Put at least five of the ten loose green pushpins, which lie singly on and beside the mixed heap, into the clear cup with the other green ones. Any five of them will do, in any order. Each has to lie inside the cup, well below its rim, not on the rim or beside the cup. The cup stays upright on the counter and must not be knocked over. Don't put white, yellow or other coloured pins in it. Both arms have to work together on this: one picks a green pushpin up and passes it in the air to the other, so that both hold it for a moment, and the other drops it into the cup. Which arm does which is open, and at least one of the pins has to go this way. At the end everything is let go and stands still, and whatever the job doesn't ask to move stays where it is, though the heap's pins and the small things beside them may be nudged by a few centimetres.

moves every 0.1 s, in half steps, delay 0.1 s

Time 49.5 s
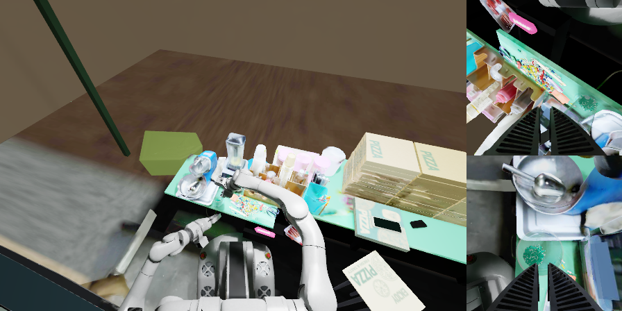C547 R479780425471591530536482591013e563694345 L480772385554550568423561516015e390742257

hold
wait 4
R534520490497498493500e514498500
R623566465486498478500e551496497
R722610423471500465500e590494491
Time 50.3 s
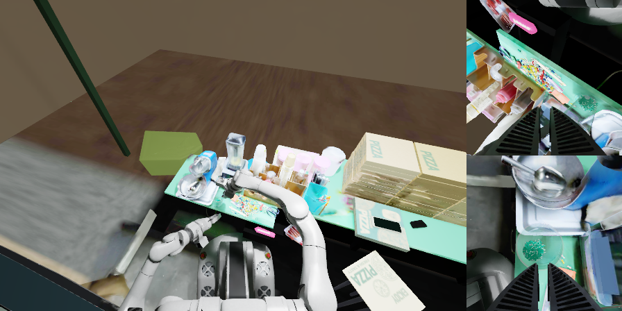C547 R485784423475593527535482592013e566693344 L480772385554550568423561516015e390742257

R779622384463504459500e613492482
R762602367461506465500e611492476
R675560396471506479500e577494479
R571520455487502494500e534498490
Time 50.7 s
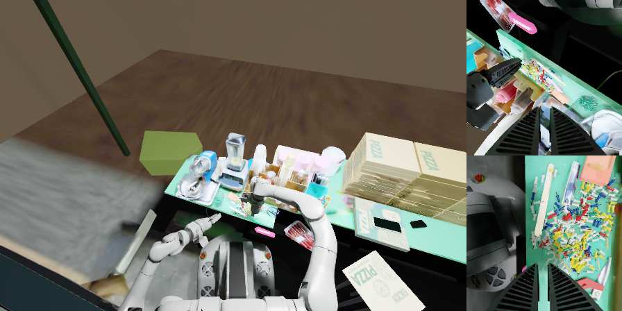C547 R534807400500600504534497594013e583692342 L480772385554550568423561516015e390742257

R514500490
hold
hold
hold
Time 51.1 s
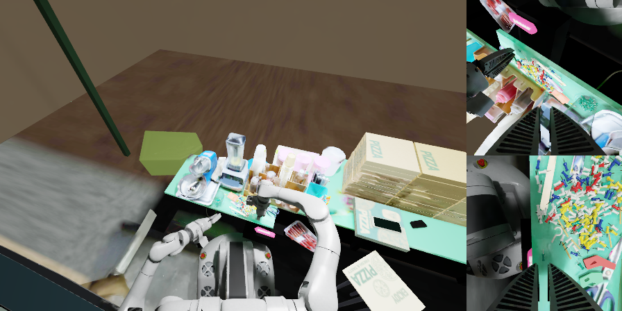C547 R540809397502600500535499594013e587692340 L480772385554550568423561516015e390742257

hold
R497504500
R497508500
R497510500
R498512503
R498512503
R498510503
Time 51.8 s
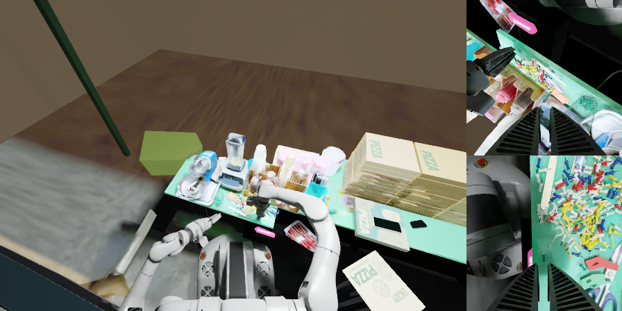C547 R540810396502600500535499594013e587693340 L480772385554550568423561516015e390742257

R498510503e492494504
R498512503e490494503
R494506505
R495506504
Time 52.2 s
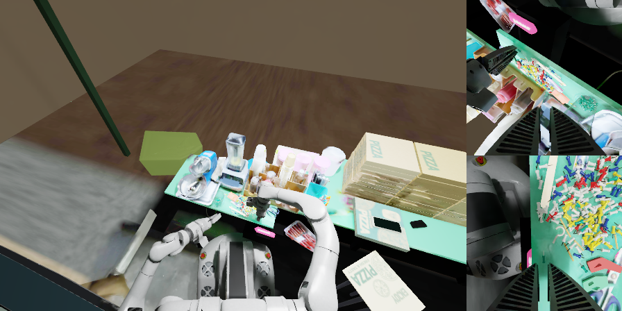C547 R540812397502600500534499594013e587693341 L480772385554550568423561516015e390742257

R496510499
R496512499
R497510498
R497506498
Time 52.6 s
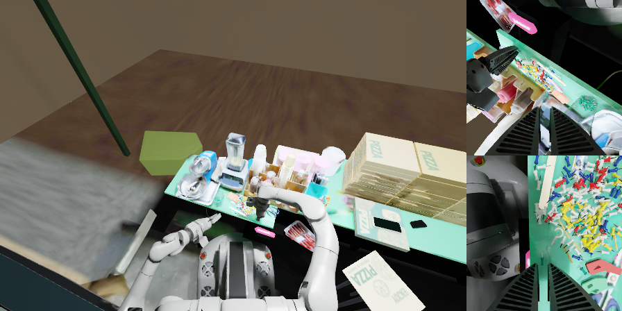C547 R540813397502600501534499594013e586693341 L480772385554550568423561516015e390742257

R497504498
R497504498
R497504498
R498504499
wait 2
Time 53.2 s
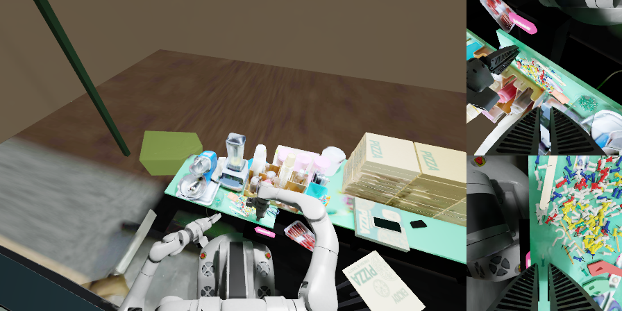C547 R540814397502600501534499594013e586693341 L480772385554550568423561516015e390742257

hold
hold
R500500500500500500487
R500500500500500500487
hold
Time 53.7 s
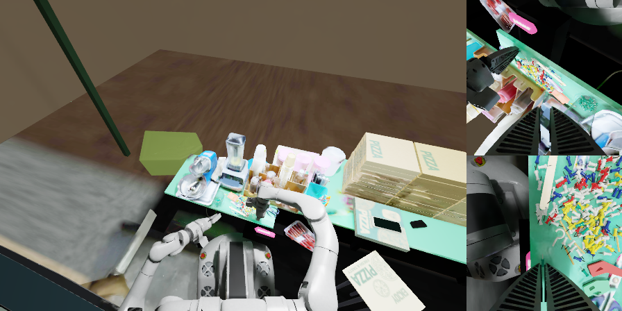C547 R539814397501600501534499594004e586693341 L480772385554550568423561516015e390742257

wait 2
R488478506503490502497
R477456511508480506497
R469450520512472511497
R468458521512468511497
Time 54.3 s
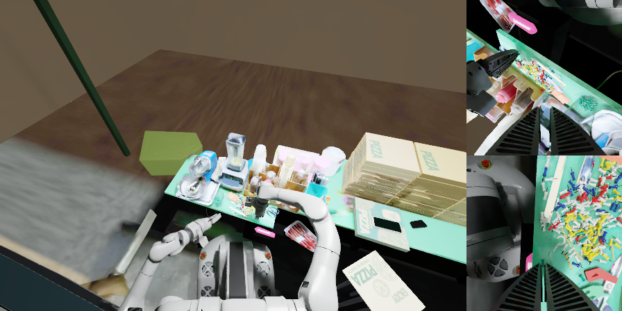C547 R536809398498600504526497597004e588690340 L480772385554550568423561516015e390742257

R463462521513466512497
R462460519513464512497
R464462519512466514497
R464462519511466513497
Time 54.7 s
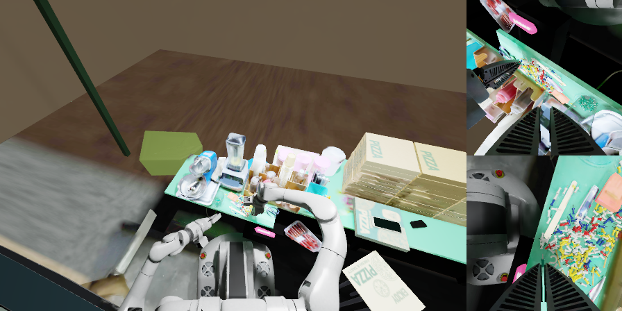C547 R528802402488599511503489599004e594685338 L480772385554550568423561516015e390742257

R464462519512466511497
R463462518513466512497
R464464516513466512497
R464464516512464511497
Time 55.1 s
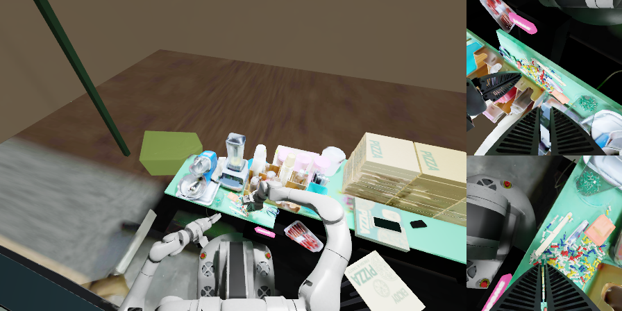C547 R520795406477596515481480596004e598683335 L480772385554550568423561516015e390742257

R464464516512464511497
R466464520513466512497
R467466518512466514497
R466466517511466513497
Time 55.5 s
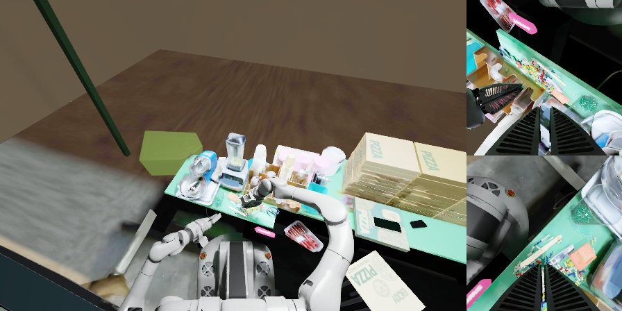C547 R512788409465592517460469586004e600684334 L480772385554550568423561516015e390742257

R466468517512466511497
R464468516512466511497
R478482507508480506497
R494496501502492501497
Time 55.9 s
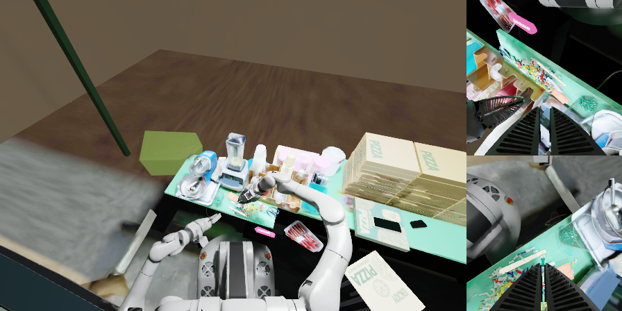C547 R505782412454588515446459573004e599687335 L480772385554550568423561516015e390742257

hold
hold
hold
hold
